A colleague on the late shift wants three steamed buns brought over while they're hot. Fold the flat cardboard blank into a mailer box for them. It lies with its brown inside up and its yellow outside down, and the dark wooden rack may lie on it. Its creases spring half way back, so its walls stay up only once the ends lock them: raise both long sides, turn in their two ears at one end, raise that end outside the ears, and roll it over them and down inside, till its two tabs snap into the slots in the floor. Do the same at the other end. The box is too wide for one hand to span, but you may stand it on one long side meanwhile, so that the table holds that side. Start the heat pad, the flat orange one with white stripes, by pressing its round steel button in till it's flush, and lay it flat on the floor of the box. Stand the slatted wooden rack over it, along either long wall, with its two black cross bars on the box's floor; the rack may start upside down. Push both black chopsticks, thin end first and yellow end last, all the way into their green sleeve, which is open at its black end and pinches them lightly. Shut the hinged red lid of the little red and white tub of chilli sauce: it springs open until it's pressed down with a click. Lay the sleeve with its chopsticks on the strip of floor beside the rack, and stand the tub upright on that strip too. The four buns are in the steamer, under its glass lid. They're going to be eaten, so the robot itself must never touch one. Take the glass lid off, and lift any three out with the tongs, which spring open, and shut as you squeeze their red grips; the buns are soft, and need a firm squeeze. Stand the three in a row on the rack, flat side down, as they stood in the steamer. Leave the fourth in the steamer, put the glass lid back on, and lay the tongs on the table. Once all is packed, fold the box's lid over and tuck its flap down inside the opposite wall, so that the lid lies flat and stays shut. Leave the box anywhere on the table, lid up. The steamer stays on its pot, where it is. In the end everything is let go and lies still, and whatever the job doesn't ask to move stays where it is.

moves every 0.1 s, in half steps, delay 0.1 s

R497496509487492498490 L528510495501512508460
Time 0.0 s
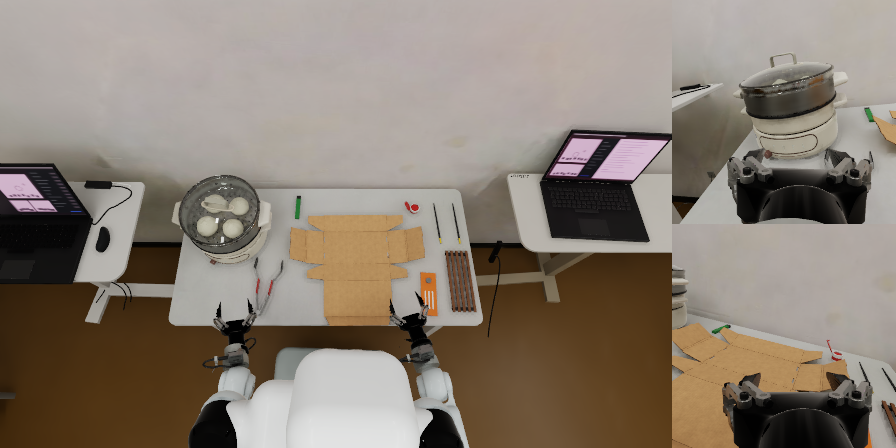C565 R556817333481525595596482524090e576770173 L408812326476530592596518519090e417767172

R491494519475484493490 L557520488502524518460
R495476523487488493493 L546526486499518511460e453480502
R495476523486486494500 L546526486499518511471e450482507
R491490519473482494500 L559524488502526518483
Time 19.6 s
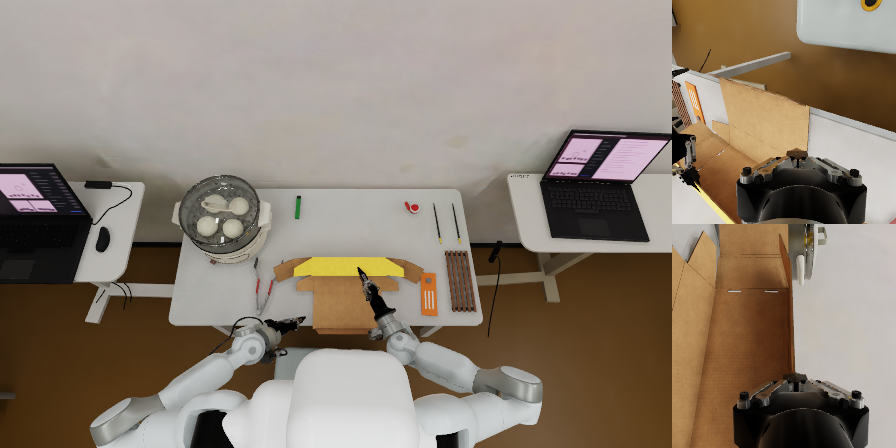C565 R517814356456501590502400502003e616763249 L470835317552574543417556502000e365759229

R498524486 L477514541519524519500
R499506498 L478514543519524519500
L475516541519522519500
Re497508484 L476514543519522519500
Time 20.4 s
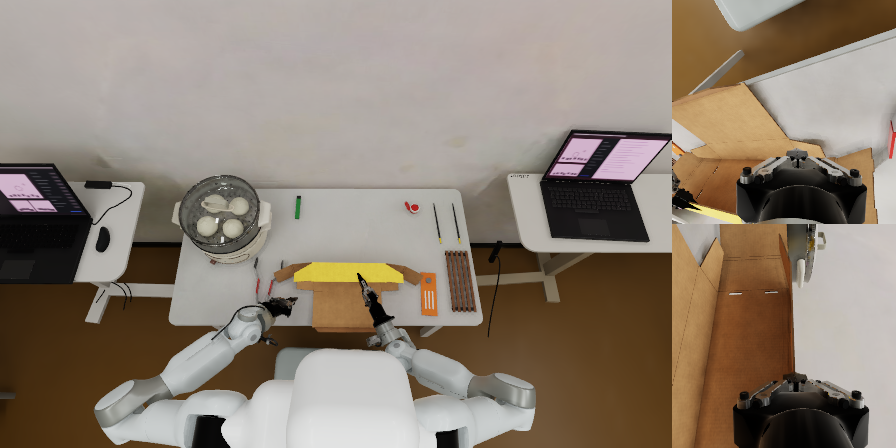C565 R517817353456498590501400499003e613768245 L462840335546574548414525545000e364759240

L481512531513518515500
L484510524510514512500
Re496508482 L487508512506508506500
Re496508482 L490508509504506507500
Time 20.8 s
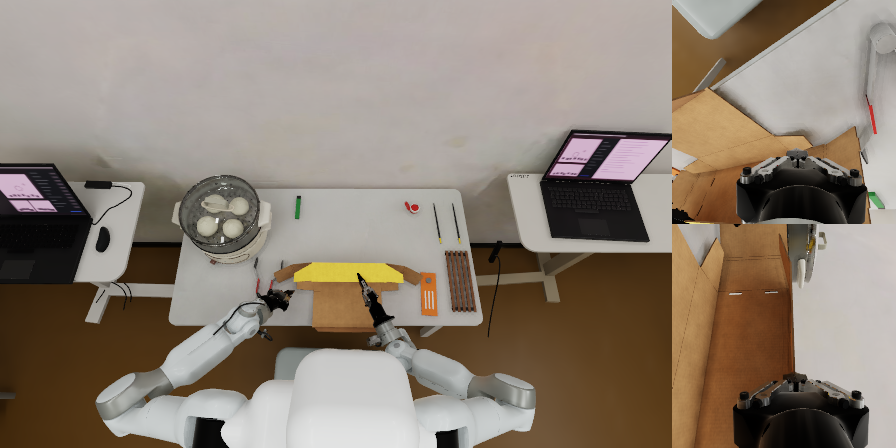C565 R517817353456499590501400499003e613768245 L459841341545574550418512557000e364759243

L491508511504508507500
L493506513506508506500e497490516
L491506511506506506500e497490516
L491506511506506506500
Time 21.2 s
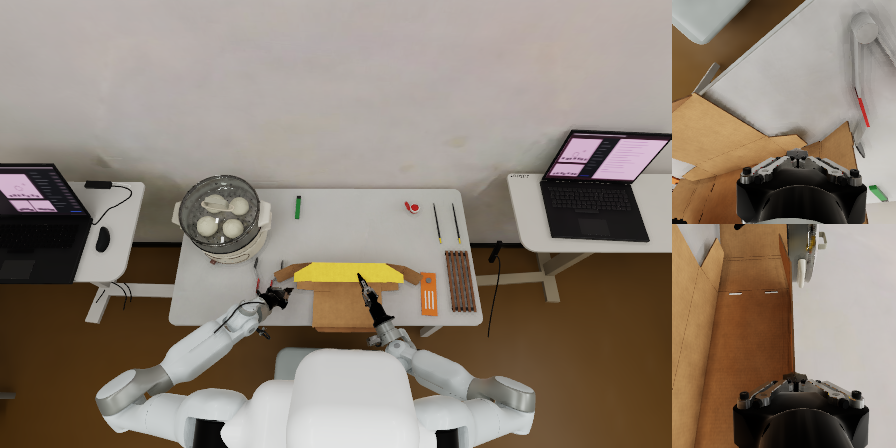C565 R517817353456498590501400499003e613769243 L458842343544574551421506561000e364758246

L491506511506508506500
Re497508484 L494506506503506503500
Re497506484 L495504504
L496504499
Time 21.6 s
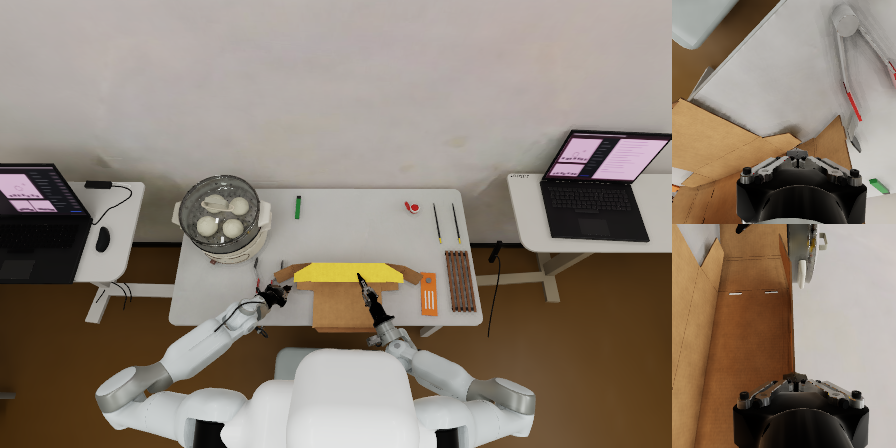C565 R517817353456499590501400499003e612769242 L457842345544573551424501564000e364757247

L497504499
L497504499
L497504499
L499502498
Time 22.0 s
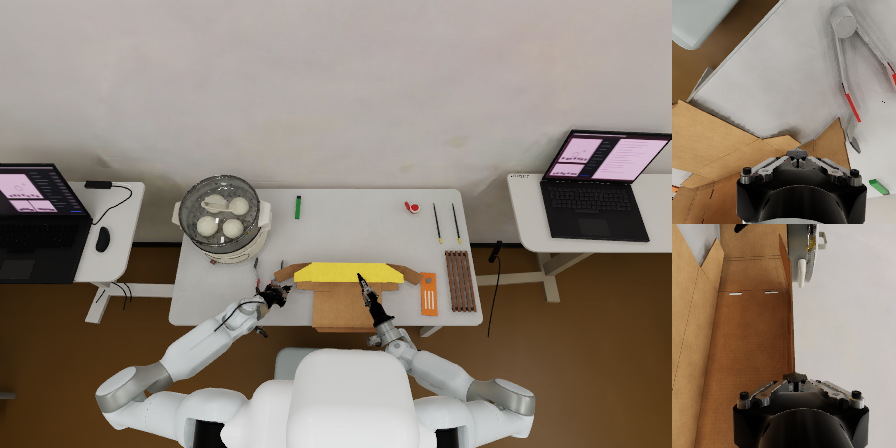C565 R517817353456498590501400499003e612769242 L456843345544573551424501565000e364757247

hold
hold
hold
L500528506
L502558512
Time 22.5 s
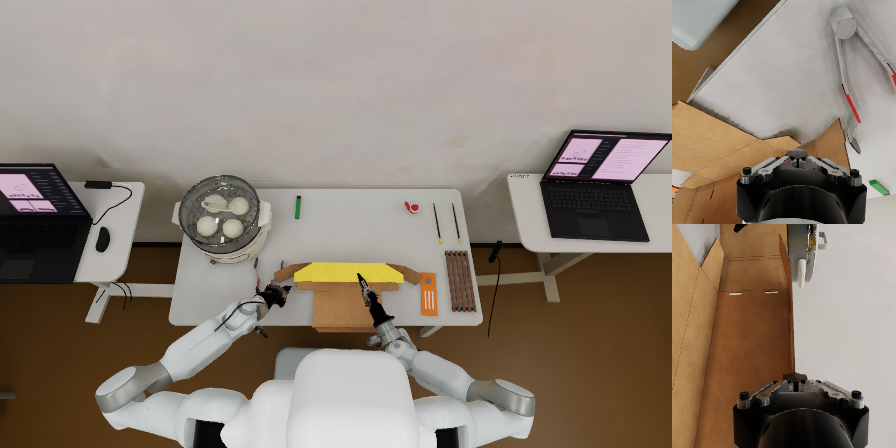C565 R517817353456498590501400499003e612769241 L456844346544573552424501565000e364758247

L502572514
L524544509499496503500
L545516505499492503500
L565482499505486494500
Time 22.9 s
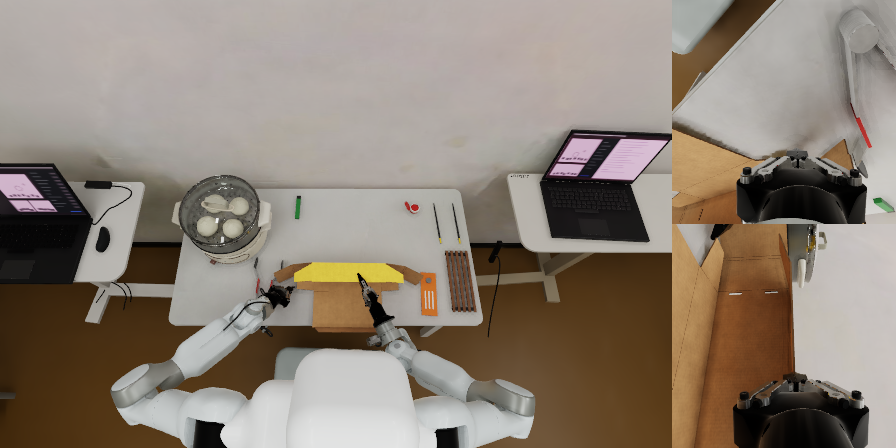C565 R517817353456499590501400499003e612770241 L459854348542574552422500563000e369765249

L564462497510480491500
L566450490511478488500
R497498497 L573444485510480484500
L506436486513486488500
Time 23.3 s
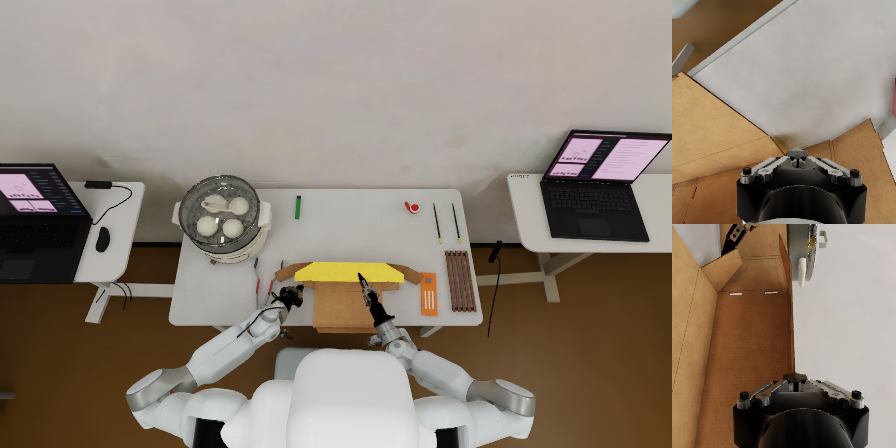C565 R518817354456499590501400499003e612769241 L469847348536569563414499550000e374771246

L439426494515490489500
L412424494515494493500
L429416489513498494500
L480402496507496496500
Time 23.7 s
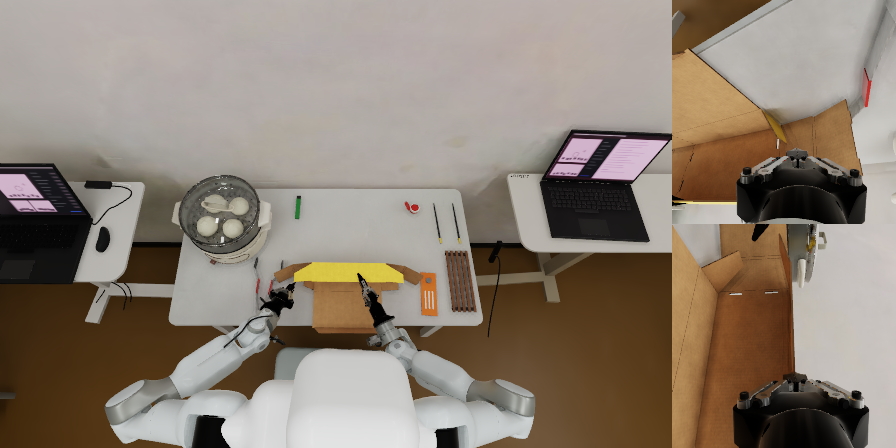C565 R517817353456499590501400499003e612769241 L458833347536559572410500544000e367763239

L526394504502494499500
L559442509503494497500
L567500512505492496500
L542526501497494499500
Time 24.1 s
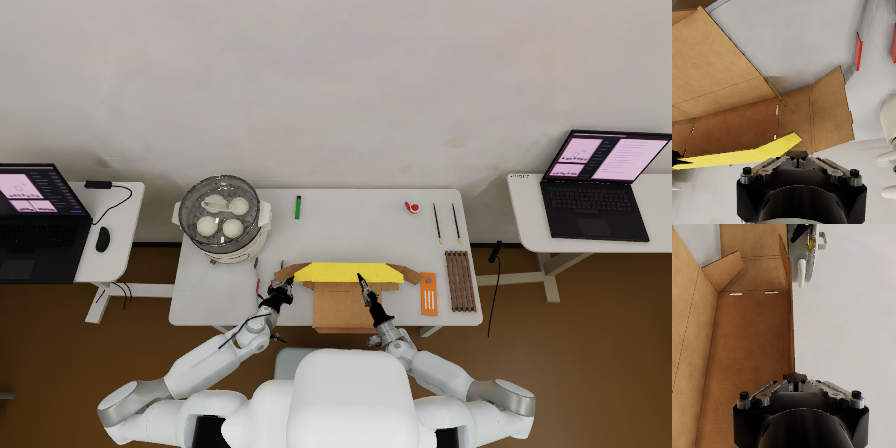C565 R517817353456499590501400499003e612769241 L463819348533556576408500540000e366762239

L530536501
L531548505
L539562496
L495546491500510500500
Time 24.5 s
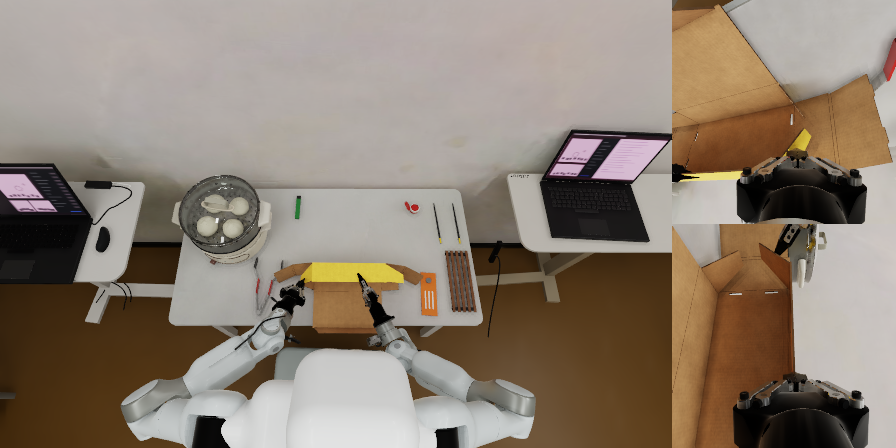C565 R517817353456499590501400499003e612769241 L471827348532557576408500538000e373771240

L452532486500520500500
L444524490499512503500
L449520491499512503500e467456487
L447522483500520500500
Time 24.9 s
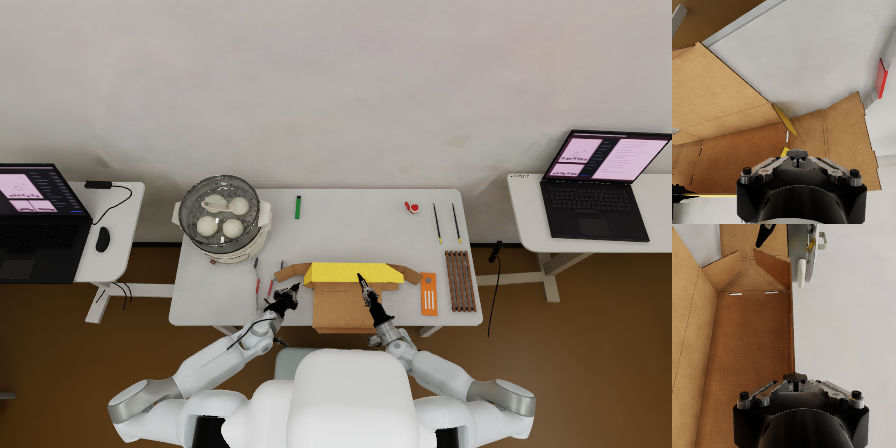C565 R517817353456499590501400499003e612769241 L465833346540557572413501548000e368764239

L443520493501512502500
L449522491499512503500
L450520487498518501500
L445522492499512503500
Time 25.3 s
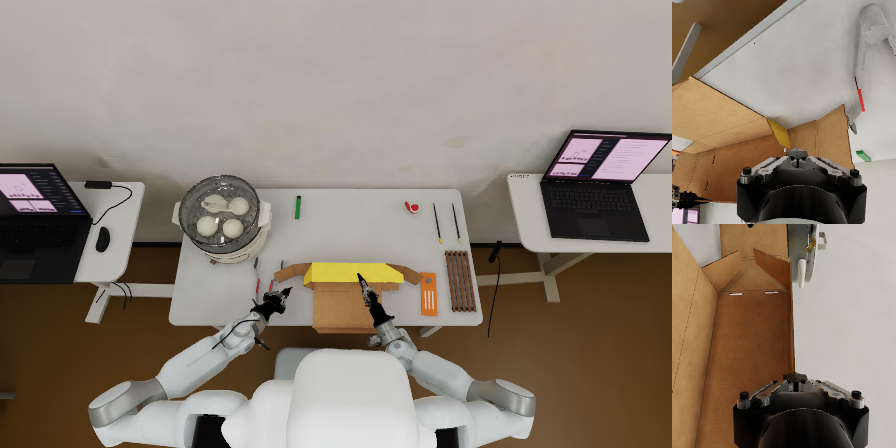C565 R517817353456499590501400499003e612769241 L456837342550556566420501559000e362755238

L455510504501508502500
L463504508500506500500
L459500515501504502500
L469498514
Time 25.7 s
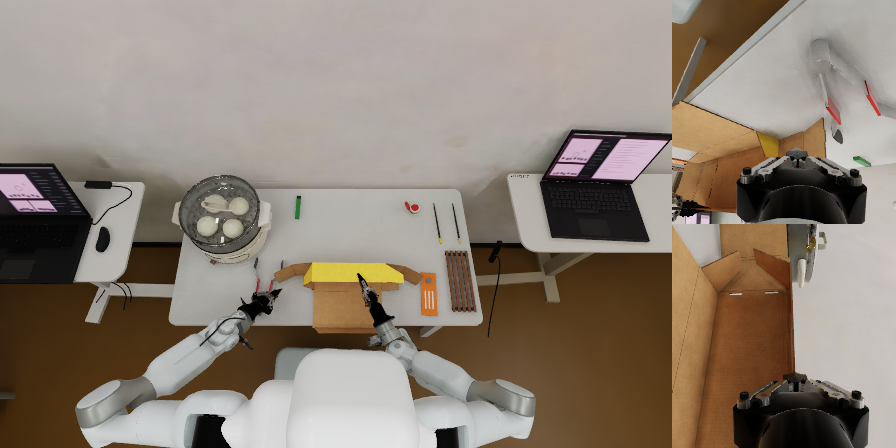C565 R517817353456499590501400499003e612769241 L447839342554557562424501565000e359748239

L475498512500502500500
L482498508
L480498510502502499500
L483498507
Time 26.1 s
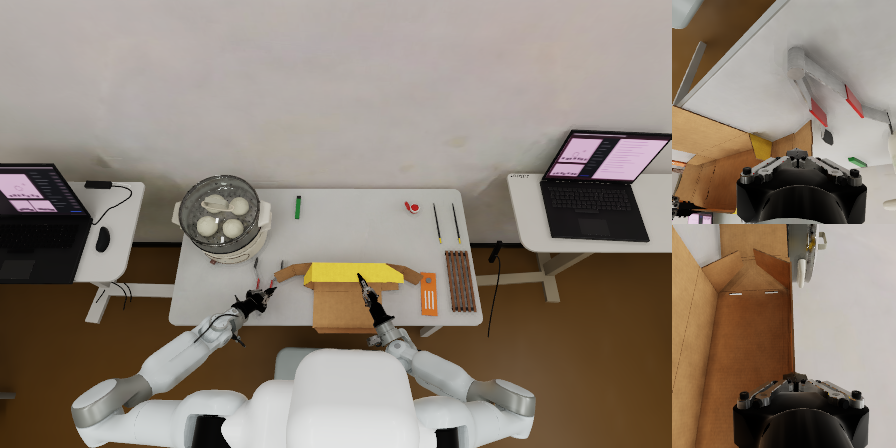C565 R517817353456499590501400499003e612769241 L442839343555557561425501566000e358746239

L482498508501502502500
L483496507
L488496508
L495498506
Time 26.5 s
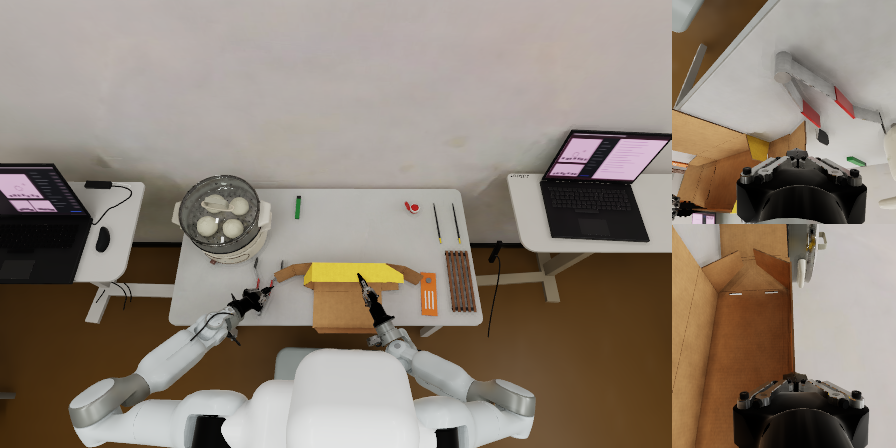C565 R517817353456499590501400499003e612769241 L439839344556557560426500568000e357745239

L499498504
L499498504
L501498504
L501496504
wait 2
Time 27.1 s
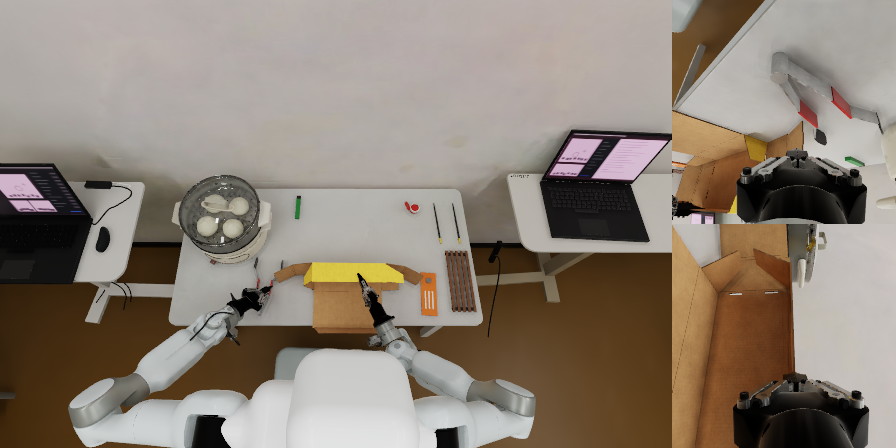C565 R517817353456499590501400499003e612769241 L439839345555557561426500567000e357745239

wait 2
L501500529499502498500
L500500559
L494498580502502499500
L493500550
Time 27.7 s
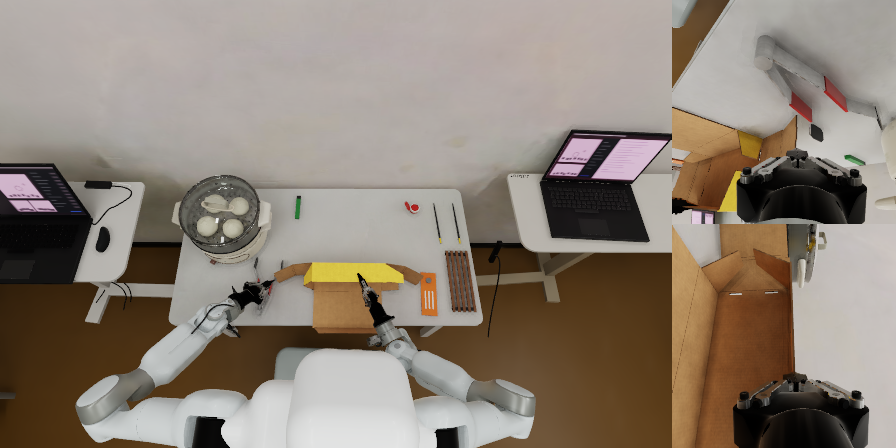C565 R517817353456499590501400499003e612769241 L440839352558557559428502569000e359749242

L522502522501506502500
L556506505499516503500
L559500502500516500500
L538502475500514500515
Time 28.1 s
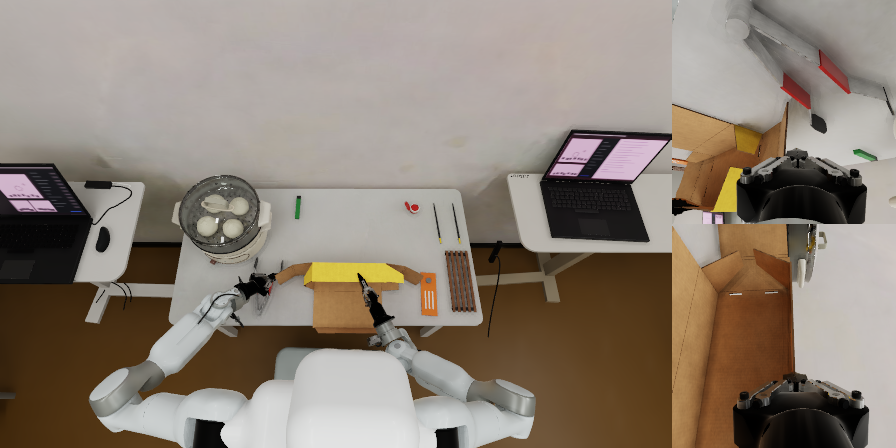C565 R517817353456499590501400499003e612769241 L447838357561557555433501574000e362755246

L531504444500518500515
L524504449500516500512
L531506452498510501523
L544504448498508501521
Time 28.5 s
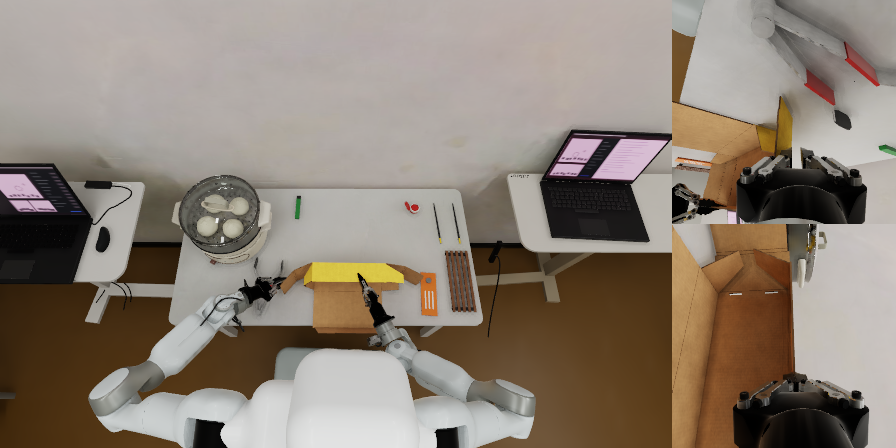C565 R517817353456499590501400499003e612769241 L452838350566556549440500580017e362754246

L542504455498508501514
L545502477500504500523
L557502495500500500520
L570500503499502498519
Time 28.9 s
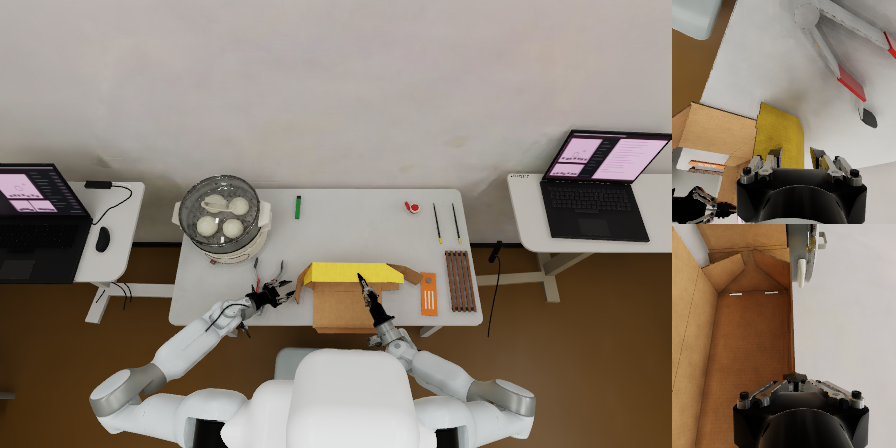C565 R517817353456499590501400499003e612769241 L460839344567557547443500582046e363756245

L564498517499502498509
L559498507502484499500
R489502493 L567492485501470497500
R484504490 L576488468500468494500
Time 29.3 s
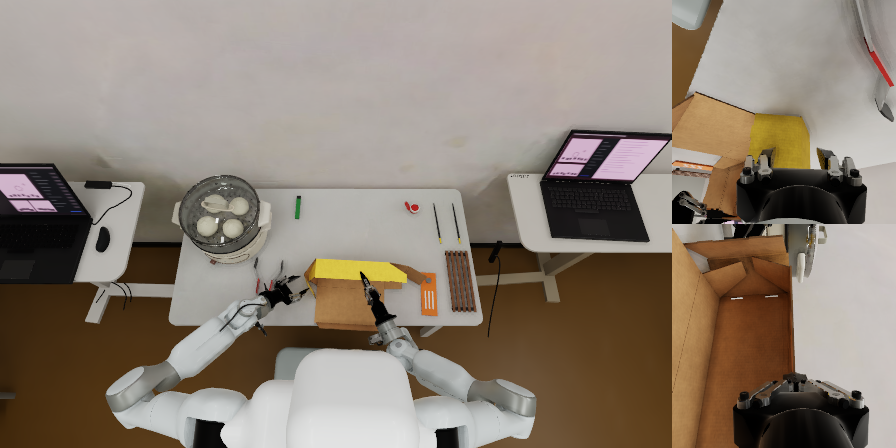C565 R520817355458498591500400498002e612769241 L469841347562559552437499578059e367763247

R482506489 L500500500500500500500
R487506492 L500500500500500500500
R485504492 L455496525
R492504494 L469494516
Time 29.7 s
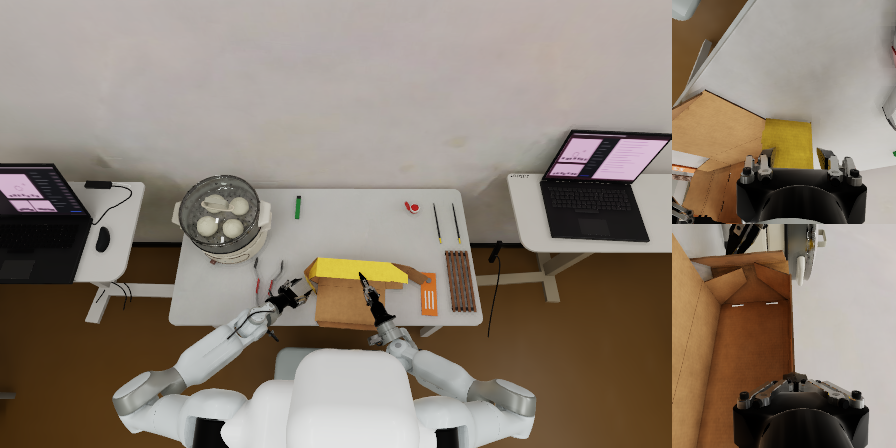C565 R518817354456498590501400498003e612769241 L469842348554559560428497569059e369766244

L492500501e496496501
R503502501
hold
R502502506 L496498501499510498495
R504502511 L492496507499520496495
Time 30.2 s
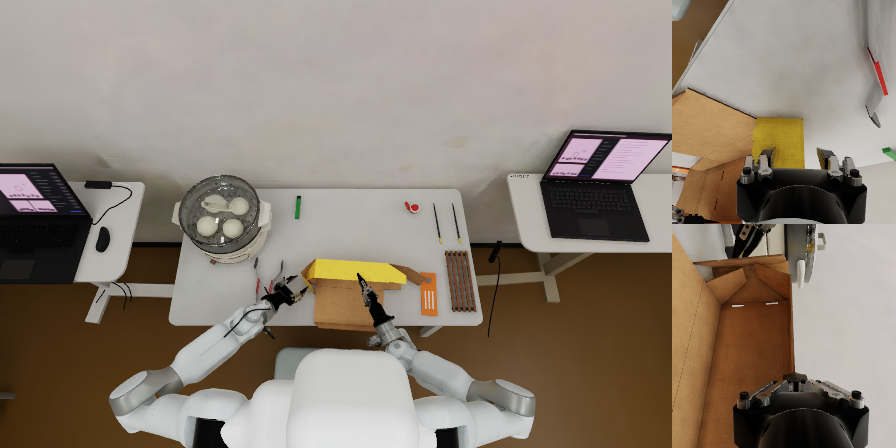C565 R517817353456498590501400499003e612769241 L467841349555559559429496570059e368764245

R503502510 L485498511500512500500
R503500510 L484500509500510500500
R504500511 L493498504497518497500
R504502511e493508492 L483500512499514498500
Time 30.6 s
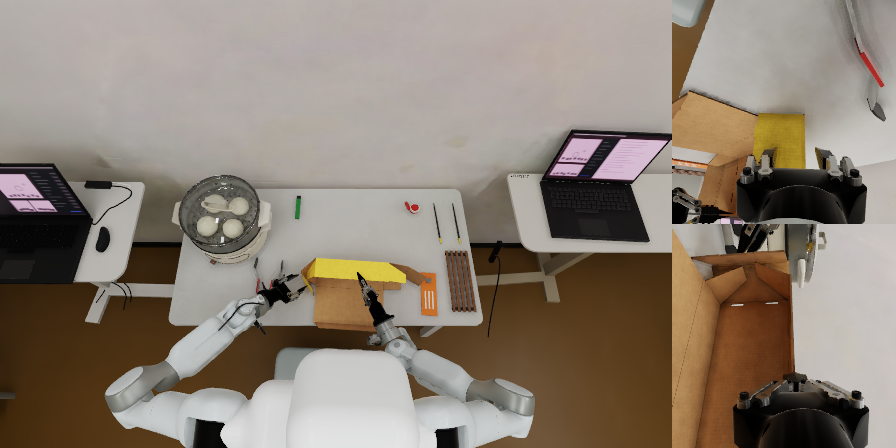C565 R517817354456498590501400499003e612770241 L466839350563558551438499578055e367762248

R504502513e493510492 L485500511499514498500
R506500513 L487502506497518499500
R504500511 L485498511500512500500
R504500507 L487502506
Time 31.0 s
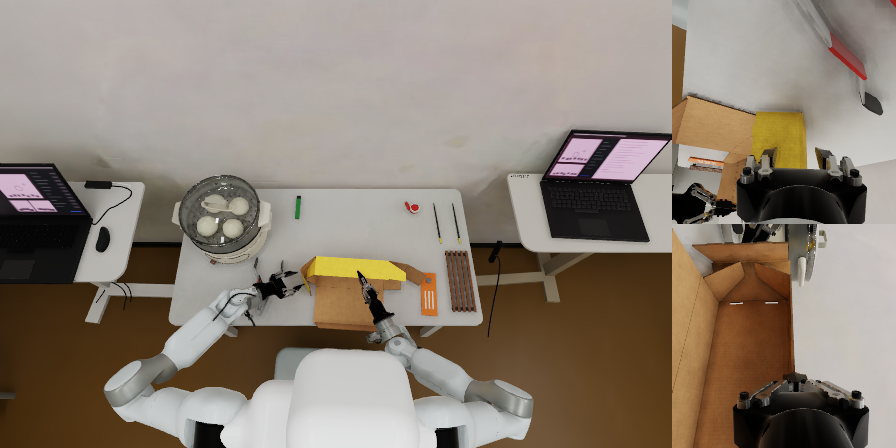C565 R517818356456498590501400499003e611771241 L464838352570557543447501585055e366760251

R504500505 L496506499
R504500505 L499506498
R504500505 L499504498
R504500505
